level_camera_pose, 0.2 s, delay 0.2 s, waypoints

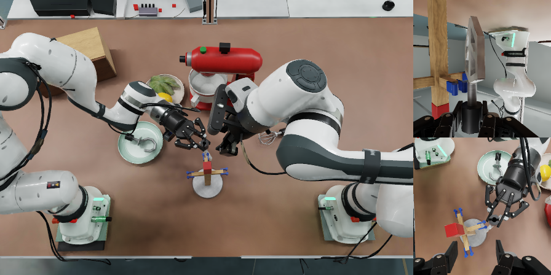R 38 675 250, -37 93 3, 18 4 98, 56. L -13 838 290, 77 0 -63, 63 0 77, 31. Camera 1058, -1 93 36, 100 1 0
R510669313463593503518504598056 L497710322577500437563500577031

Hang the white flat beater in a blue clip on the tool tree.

R510670301458591497495501600056 L497710323577501436564500577000
